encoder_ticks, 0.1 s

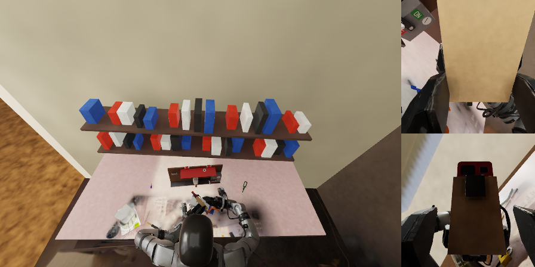R joints -39 -41 29 18 87 42 68, 263 -29 133, 2 95 31, 54 25 -80, 71. L joints -34 54 -85 -30 -88 -49 -5, 237 -13 118, 66 -71 25, -55 -22 81, 54. Camera -69 12 1021, 70 1 -72, 4 -100 3
1603,1583,2377,2253,3039,2525,2824,71,1664,2665,1083,1707,1051,1493,1996,54

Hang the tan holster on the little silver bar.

1604,1579,2379,2253,3036,2526,2822,72,1664,2665,1083,1707,1051,1493,1996,42
